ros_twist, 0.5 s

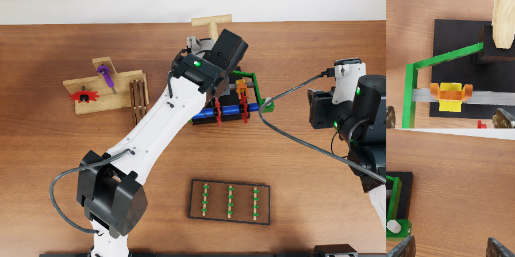R 349 -222 273, 80 8 -59, 10 -99 1, 46. L 424 32 191, 51 8 -85, 14 -99 -1, 64. Camera 25 41 881, 37 2 -93, 0 -100 -2

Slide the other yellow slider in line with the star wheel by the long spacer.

right_twist: {linear: {x: 0.000, y: 0.000, z: 0.000}, angular: {x: 0.00, y: 0.00, z: 0.00}}
right_gripper: {position: 0.047}
left_twist: {linear: {x: 0.017, y: 0.002, z: -0.004}, angular: {x: -0.01, y: 0.05, z: 0.00}}
left_gripper: {position: 0.047}
